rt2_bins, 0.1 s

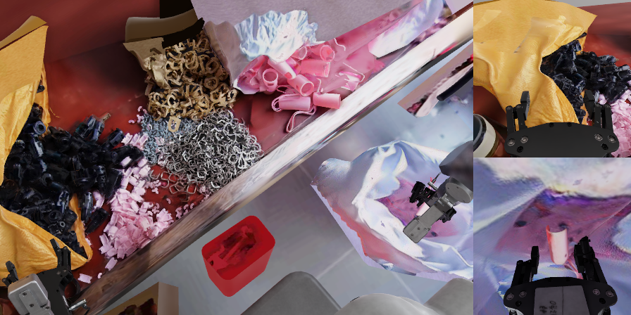R 122 -529 -252, 0 0 -100, 99 14 0, 46. L 467 226 161, 95 -13 -27, -14 -99 -2, 70. Camera 136 60 1104, 27 -21 -94, -61 -79 0

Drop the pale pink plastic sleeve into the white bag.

0 129 128 136 128 128 128 84 128 128 128 128 128 128 0
